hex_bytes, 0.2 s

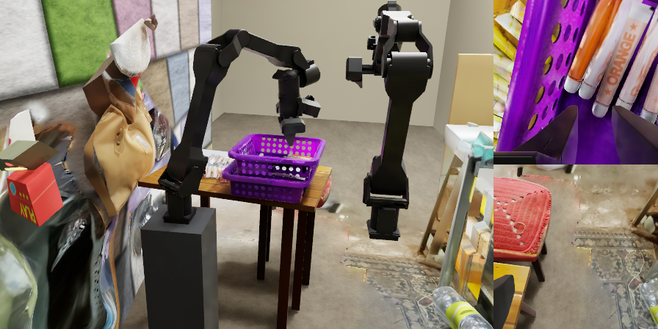R 361 187 1227, 12 67 73, 99 0 -17, 86. L 124 347 1237, 7 99 14, 3 14 -99, 18. Camera 456, 0 32 95, 100 0 0

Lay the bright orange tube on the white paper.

8008008008008008000008AB807818832872AC4C50
